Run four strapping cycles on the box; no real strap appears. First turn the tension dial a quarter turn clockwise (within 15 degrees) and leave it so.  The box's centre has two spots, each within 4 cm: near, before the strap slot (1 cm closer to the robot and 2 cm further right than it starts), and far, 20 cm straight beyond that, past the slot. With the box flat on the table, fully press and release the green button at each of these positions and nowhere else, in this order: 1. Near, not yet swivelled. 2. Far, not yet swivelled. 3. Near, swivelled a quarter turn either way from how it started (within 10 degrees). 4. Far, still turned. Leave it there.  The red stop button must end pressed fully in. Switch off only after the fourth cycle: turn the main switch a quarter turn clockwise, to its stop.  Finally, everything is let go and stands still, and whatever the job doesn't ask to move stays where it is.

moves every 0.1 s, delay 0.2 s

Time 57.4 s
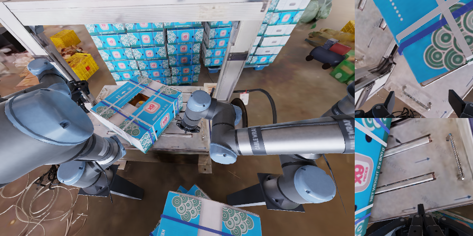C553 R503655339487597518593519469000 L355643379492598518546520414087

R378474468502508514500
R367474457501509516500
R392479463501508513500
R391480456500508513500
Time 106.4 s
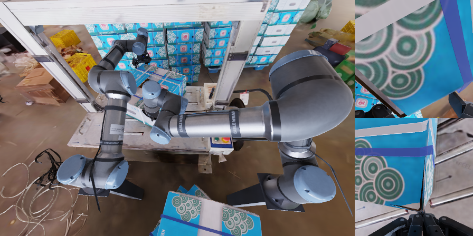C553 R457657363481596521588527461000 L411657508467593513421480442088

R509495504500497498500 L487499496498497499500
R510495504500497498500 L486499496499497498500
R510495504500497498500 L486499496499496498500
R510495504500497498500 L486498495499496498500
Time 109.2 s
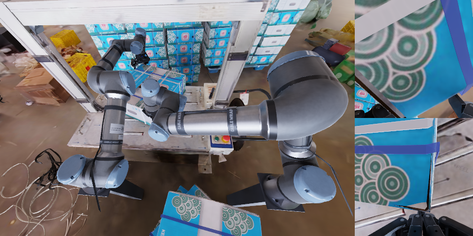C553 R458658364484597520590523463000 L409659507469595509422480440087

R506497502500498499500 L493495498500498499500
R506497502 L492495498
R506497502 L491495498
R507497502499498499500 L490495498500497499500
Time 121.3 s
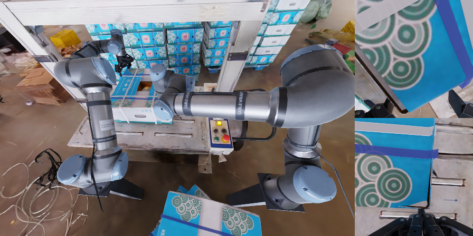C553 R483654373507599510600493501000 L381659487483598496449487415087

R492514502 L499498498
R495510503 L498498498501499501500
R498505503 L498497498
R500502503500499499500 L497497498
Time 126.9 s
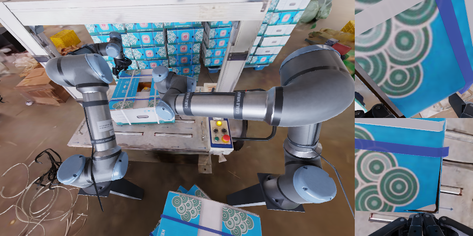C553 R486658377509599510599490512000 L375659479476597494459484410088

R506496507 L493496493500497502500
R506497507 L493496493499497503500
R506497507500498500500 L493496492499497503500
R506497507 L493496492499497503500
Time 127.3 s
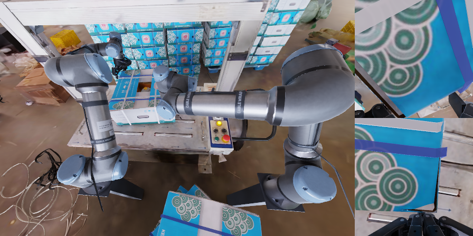C553 R487657377509599511599490513000 L374658478475596494461484409088

R506497507500498500500 L493496492499498503500
R506496507 L493496491500498502500
R507496507501498500500 L493496491500498502500
R500500500500500500500 L500500500500500500500
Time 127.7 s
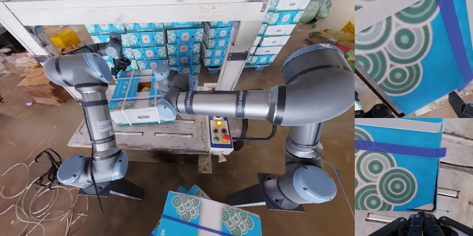C553 R488657378509599511598490515000 L373658477473596493464482409088

R500500500
R495502497
R491503494
R492503494
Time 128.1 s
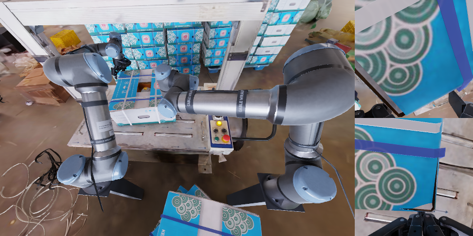C553 R489657379509599511598490516000 L373658477472596493464482408088

R493502495
R496501497
R497500498
R498500499
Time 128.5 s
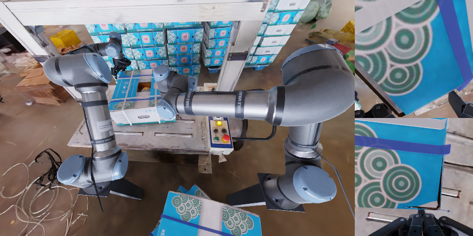C553 R487657377509599511598490515000 L373658477472596492464482409087

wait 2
R500501502 L499500502
R500503505501502501500 L499500503500501501500
R500503505 L501500503
R501502504 L503501501
R502501504 L503500500
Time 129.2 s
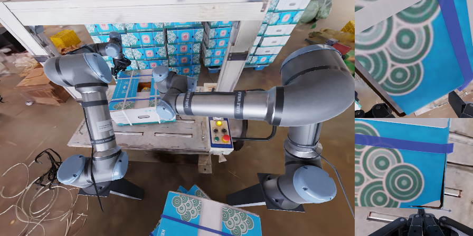C553 R486658377508599511598490515000 L373658477472596492464482409087

R503501503 L502500498
R504500503500499500500 L500500498
R504499503 L499500497500500499500
R505499504 L498498497
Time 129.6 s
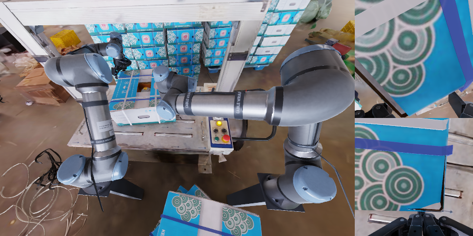C553 R486658378508599511599491514000 L373658477472596492463482409087

R505498504 L497497497500499500500
R505497504 L496496496
R505497504500499500500 L495496495
R506496505 L495496494500498501500
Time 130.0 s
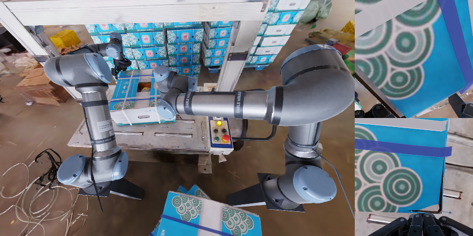C553 R487658378508599511598491515000 L373659477472596492463482409088

R506496505500498500500 L494495494
R506496506 L494496494500498502500
R506496506 L494496494500498502500
R507496506501498500500 L494496493500498503500
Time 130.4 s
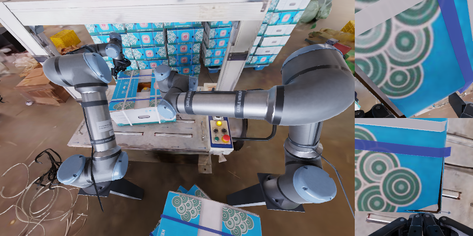C553 R488658379508599510598491516000 L372658476472596492464482408088

R507497507 L494496493500498503500
R507497507 L494496493500497503500
R507497507501498500500 L494496492499497503500
R507497507 L494496492499497503500
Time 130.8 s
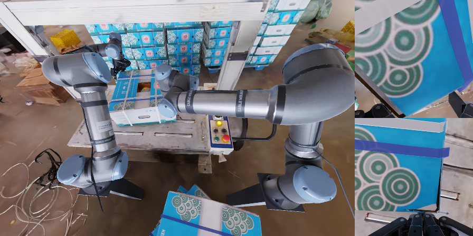C553 R488657379507599510598491518000 L371658475470595492466481408088

R507497507501498500500 L494496492499497502500
R507497507501497500500 L494496491499498502500
R507497508 L494496491500498502500
R507497508 L494496490500498502500
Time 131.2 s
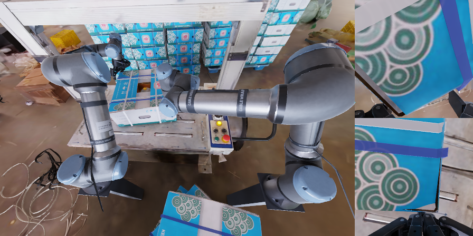C553 R489657380507599511598491519000 L370657474469594491468480407088

R507496508501497500500 L494496490500497503500
R507496508 L494496490499497503500
R507496508 L494496489499497503500
R507496508501497500500 L493496489499497503500
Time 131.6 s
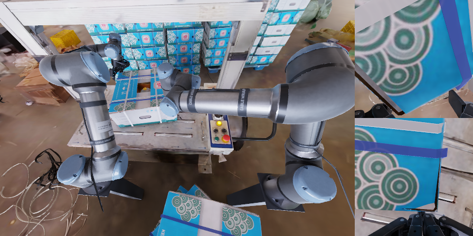C553 R490656381507599511597491522000 L369657472467594490471480407088

R507497507 L493496488499497502500
R507497507501497500500 L493496488499497502500
R507497507 L493496488499497502500
R507497507501497500500 L493496488499497502500
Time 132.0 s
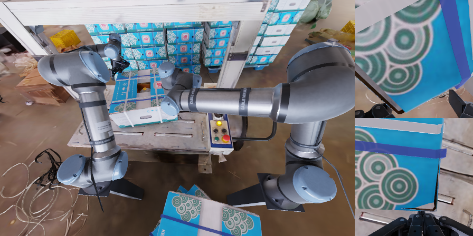C553 R491656382507599511597491523000 L368656470465593489473479406088

R507497507 L493497487499497503500
R507497507501497500500 L493497487499497503500
R507497507 L494497487499497503500
R506497507500497500500 L494497487500497502500
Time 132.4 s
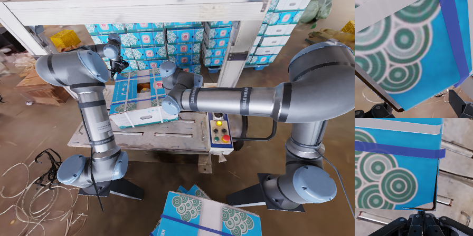C553 R492656382507599511596491526000 L366656468464593488476478405088

R506497506 L494497487500497502500
R506497506500497500500 L494497486500497502500
R506497505 L494497487500498503500
R505497505 L495497489
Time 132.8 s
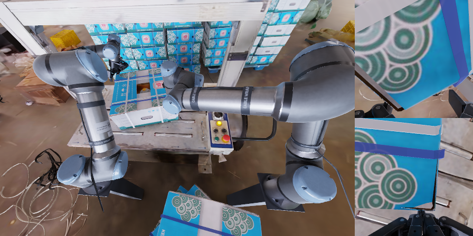C553 R494655383506599511595491528000 L365655465462592487479478405088

R504498504501498500500 L496497490
R504498504 L497497490500499502500
R504498504 L497498491
R504498504501498500500 L497498491501499501500
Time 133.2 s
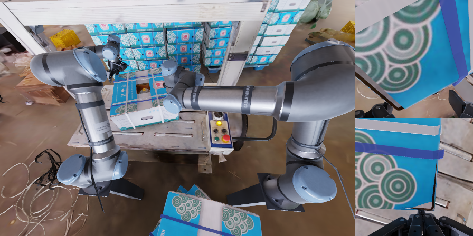C553 R494655384506599511595491530000 L364655463461591487480478405088

R504498504 L497498491
R504498504 L497498491501499501500
R504498504 L498498492
R503498504 L498498492
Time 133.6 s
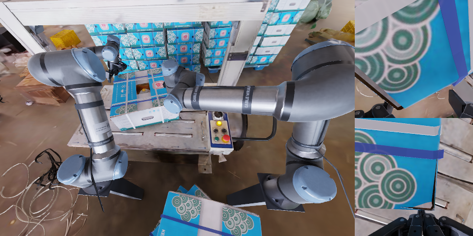C553 R495655384506599511595490531000 L363655462460591487481478404088

R503498503501499500500 L498499493
R503498503 L498499493500499500500
R503498503 L498499493
R503498503 L498499493
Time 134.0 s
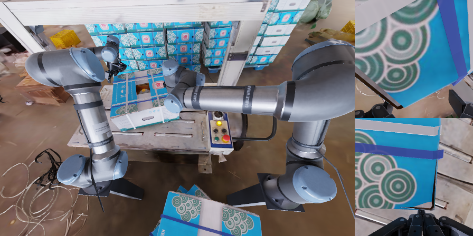C553 R495655384506599512594490532000 L362654460460591488482479404088

R503498503500499501500 L498499494
R503498503 L498499494500499500500
R502499503 L498499494
R502499502501499500500 L498499493
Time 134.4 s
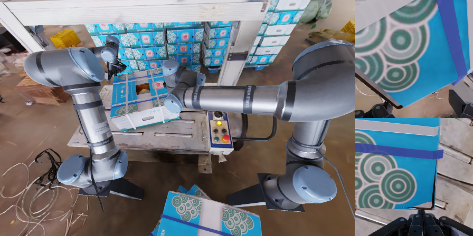C553 R495655384506599512594491533000 L362654459460591488482479404088

R502499502 L498499493
R502499502 L498499493500499501500
R502498502 L499499493
R502498502 L499499494
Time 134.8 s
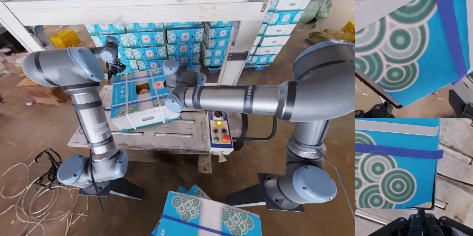C553 R495655385506599512594491533000 L362654459460591488483480404088

R502499502 L499499495
R502499502 L500499496
R501499501 L500499497
R501499501 L500499497
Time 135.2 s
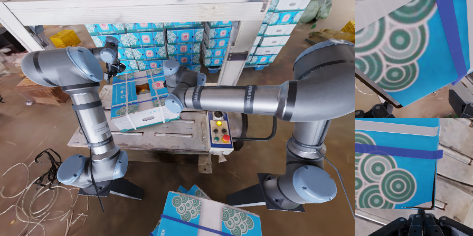C553 R496655385506599512594490533000 L361654458459591488483480403088

R501499501 L500499497
R501499501 L500499497
R501499501 L500499497
R501499501 L500499497
R501499501 L500499498
R501499501 L500499498
R501499501 L500499498
R501499501 L500499498
R502499499 L499499500
R502499498 L498499503500501500500
R500504497 L502504504
R497510497 L507508504
R494514498 L510511504
R495512499 L509509502
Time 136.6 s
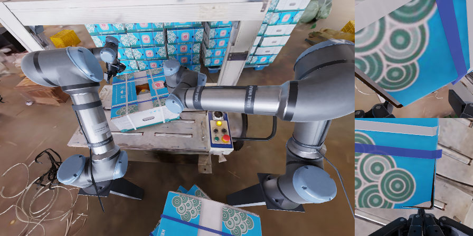C553 R496655384506599513594490533000 L361655458459590488483480404087

R497510500 L506507500
R499506500 L503504498
R500503500 L501502497500499500500
R501501501 L499501496
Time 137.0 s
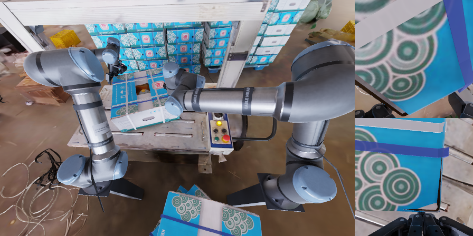C553 R495657384506599513594490533000 L363656459459591488483480404087

L499499496
R502500501499499500500 L498499495
R502500502 L497499494
R502499502 L497499493
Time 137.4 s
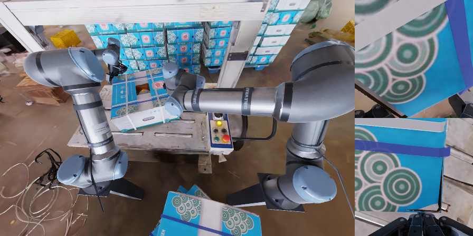C553 R495657384506599513594490533000 L363657458459591489483480403088

R502499502 L496499492
R502499501 L496499492
R500500500 L500500500
hold
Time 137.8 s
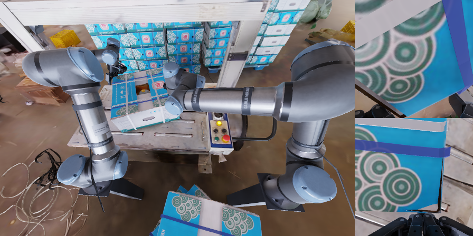C553 R495657384505599512593491534000 L363657458459591489483481403088

hold
L500500501
L502501505
L502501505
L502500505
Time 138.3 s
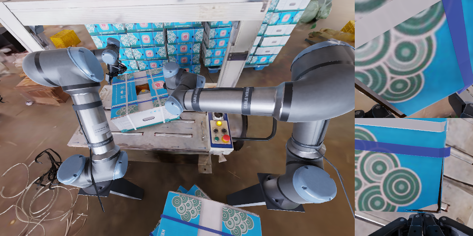C553 R495657384505599512593491534000 L363657458459591488483480403087

L502500503
L501500502
hold
hold
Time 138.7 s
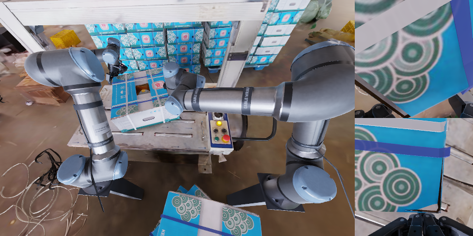C553 R495657384505599512593491534000 L363657459459591488483480403087

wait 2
L500500498501500500500
R500500499501501500500 L501500497
R500500500 L500500496
R501499500 L500498495
L499497495
R502498501 L498497495
